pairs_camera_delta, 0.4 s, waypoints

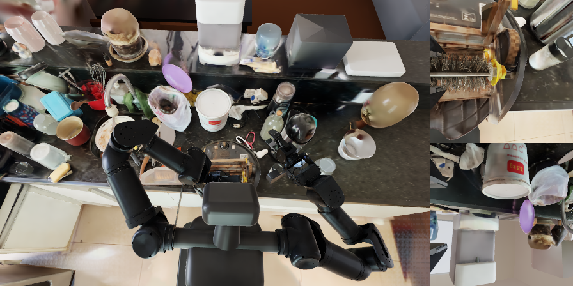R 229 -28 921, -53 -71 47, -8 -51 -86, 65. L 58 176 1045, 49 12 86, 2 99 -15, 33. Camera 1147, 1 -41 -91

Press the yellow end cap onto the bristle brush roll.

R: position x=+0 y=+0 z=+0 rotation rx=+0.2 ry=+0.0 rz=+0.0 grip=+1 | L: position x=+0 y=+2 z=+6 rotation rx=-0.1 ry=-0.1 rz=-0.1 grip=-33
